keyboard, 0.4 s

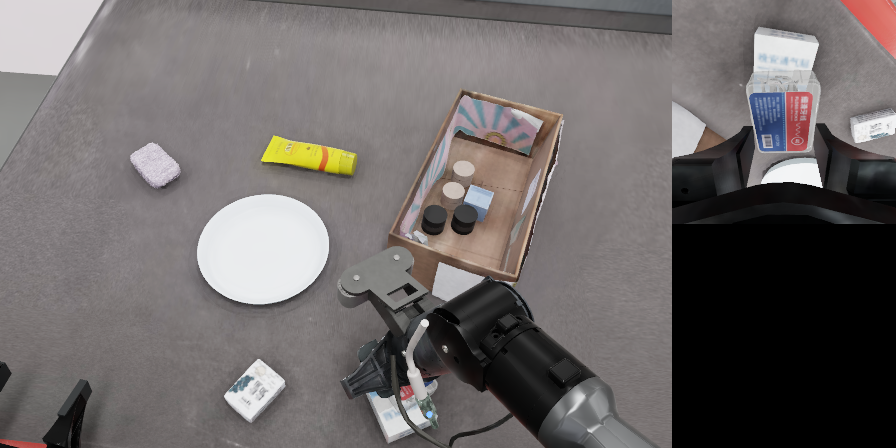R 65 601 253, -19 94 29, -86 -1 -51, 54. L -312 579 220, 20 8 98, -98 -6 20, 86. Camera 704, 0 81 59, 100 0 0

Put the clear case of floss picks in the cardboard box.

R> d20 r59 w36 i2 e7 j1 x4
